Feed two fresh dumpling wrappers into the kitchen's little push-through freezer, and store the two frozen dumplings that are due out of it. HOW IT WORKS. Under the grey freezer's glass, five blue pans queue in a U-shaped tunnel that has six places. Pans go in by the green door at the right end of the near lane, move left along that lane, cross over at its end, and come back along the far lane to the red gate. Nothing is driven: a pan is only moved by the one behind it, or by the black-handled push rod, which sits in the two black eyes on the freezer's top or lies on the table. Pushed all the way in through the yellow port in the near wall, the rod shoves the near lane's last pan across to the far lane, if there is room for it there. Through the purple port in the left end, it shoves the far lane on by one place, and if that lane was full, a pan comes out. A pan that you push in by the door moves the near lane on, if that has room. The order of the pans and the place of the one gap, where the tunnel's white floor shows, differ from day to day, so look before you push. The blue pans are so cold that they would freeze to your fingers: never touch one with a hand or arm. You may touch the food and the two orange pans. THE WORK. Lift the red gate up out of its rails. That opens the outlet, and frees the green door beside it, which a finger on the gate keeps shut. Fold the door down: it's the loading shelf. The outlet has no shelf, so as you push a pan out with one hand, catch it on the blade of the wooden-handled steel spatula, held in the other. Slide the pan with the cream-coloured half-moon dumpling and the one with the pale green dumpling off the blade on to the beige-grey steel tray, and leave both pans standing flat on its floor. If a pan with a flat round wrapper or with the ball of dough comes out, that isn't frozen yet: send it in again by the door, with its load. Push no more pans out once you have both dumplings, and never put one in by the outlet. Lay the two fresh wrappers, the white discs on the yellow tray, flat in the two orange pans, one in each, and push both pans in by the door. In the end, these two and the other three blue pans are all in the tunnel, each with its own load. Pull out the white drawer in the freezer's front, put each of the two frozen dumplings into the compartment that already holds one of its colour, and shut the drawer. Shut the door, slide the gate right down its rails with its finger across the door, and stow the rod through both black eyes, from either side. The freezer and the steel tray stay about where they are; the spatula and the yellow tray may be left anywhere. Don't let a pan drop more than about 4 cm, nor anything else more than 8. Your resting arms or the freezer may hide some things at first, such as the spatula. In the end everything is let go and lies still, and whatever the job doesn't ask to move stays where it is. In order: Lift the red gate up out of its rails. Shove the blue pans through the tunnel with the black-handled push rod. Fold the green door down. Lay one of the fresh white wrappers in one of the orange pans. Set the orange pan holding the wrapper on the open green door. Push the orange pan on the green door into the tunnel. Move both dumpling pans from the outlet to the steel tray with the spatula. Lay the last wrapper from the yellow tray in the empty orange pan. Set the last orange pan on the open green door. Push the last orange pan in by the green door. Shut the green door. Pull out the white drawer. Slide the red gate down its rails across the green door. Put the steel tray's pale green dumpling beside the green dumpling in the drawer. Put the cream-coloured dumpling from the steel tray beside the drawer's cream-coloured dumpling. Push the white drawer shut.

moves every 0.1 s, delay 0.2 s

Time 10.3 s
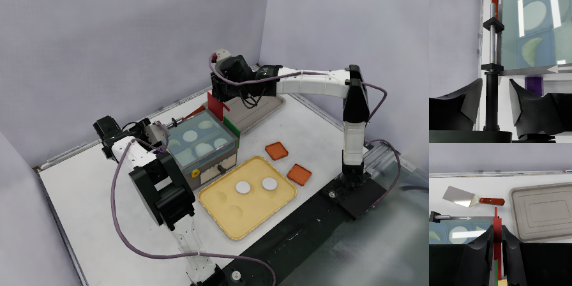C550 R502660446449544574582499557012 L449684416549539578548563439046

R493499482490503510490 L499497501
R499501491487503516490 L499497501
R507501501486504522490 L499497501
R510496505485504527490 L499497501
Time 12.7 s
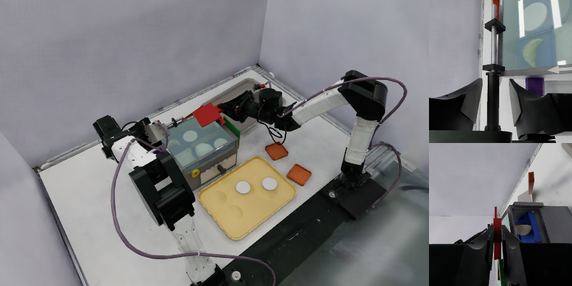C550 R507679446423517562524597503012 L449684416549539578548563439046

R497493500499500510490
R496496499500499507490
R497499498501499505490
R497503498501499503490
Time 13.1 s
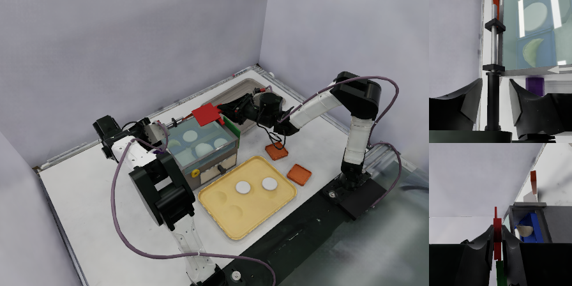C550 R507679446422512562516599502012 L449683416549539578548563439046

R498503498501499503490
R497499499
R496494499
R496493499
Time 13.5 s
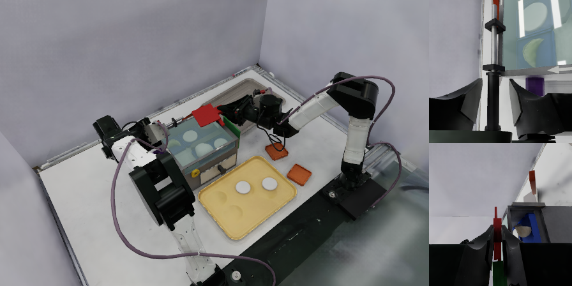C550 R507681446422511562515599502012 L449683416549539578548563439046

R496493499
R496493499
R496493499
R496493499
R496493499
R496493499
R496494499
R497495499
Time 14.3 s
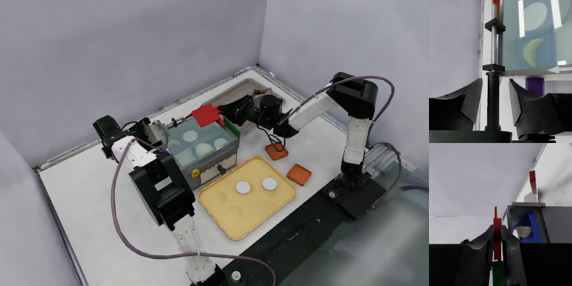C550 R507680446422510562515599502012 L449683416549539578548563439046

R497496500
R497496500
R497497500
R497497500
R497497500
R497497500
R497497499
R497497500
R498496500
R498496501
R498496500
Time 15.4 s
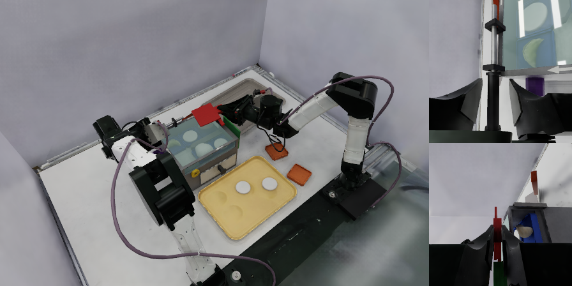C550 R507680446422509562514599503012 L449683416549539578548563439046

R499501500 L500500500500500500460
R499506500 L500500500500500500460
R500511500 L500500500500500500468
R501516500 L501502499499500499483
R502514499 L501502499499500499483
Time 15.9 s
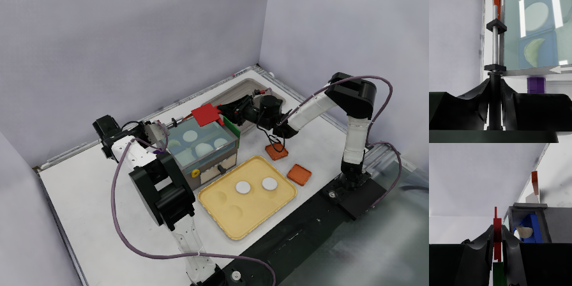C550 R507681446422508562513599503012 L449683416549538579547564439018

R503512499 L501502499499500500483
R503505500 L496502495
R502501500 L491502490499501499490
R502501500 L480502482
